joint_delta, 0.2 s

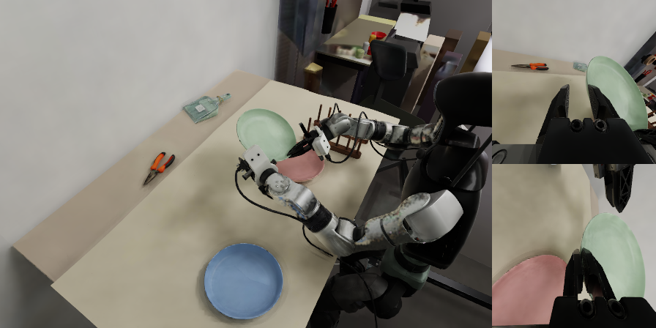R joints -48 -36 32 -7 -16 15 43, 372 -2 129, 58 67 -46, 61 3 80, 3. L joints -48 16 15 2 -29 53 -12, 449 116 174, 89 -42 -15, -34 -86 38, 26. Camera 93 643 753, 40 -60 -69, -83 -56 0

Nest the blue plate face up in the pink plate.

R521454454512543459517497 L634584507312480556465501
